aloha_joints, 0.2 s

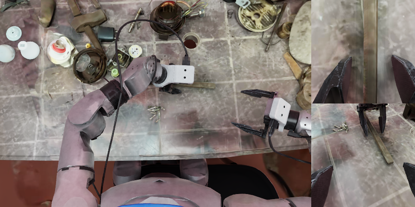R joints -15 -84 57 17 70 -43 63, 213 -216 109, 30 85 -44, 94 -34 -1, 82. L joints -69 19 -70 33 -24 26 -51, 300 -66 17, -6 -58 -81, -100 9 1, 44. Camera 153 2 701, 12 1 -99, 0 -100 -1
[-1.200, 0.332, -1.218, 0.569, -0.421, 0.459, -0.882, 0.54, -0.265, -1.468, 0.998, 0.305, 1.225, -0.746, 1.096, 1.00]

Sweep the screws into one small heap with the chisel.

[-1.201, 0.413, -1.191, 0.454, -0.447, 0.507, -0.892, 0.59, -0.265, -1.468, 0.998, 0.305, 1.225, -0.746, 1.096, 1.00]
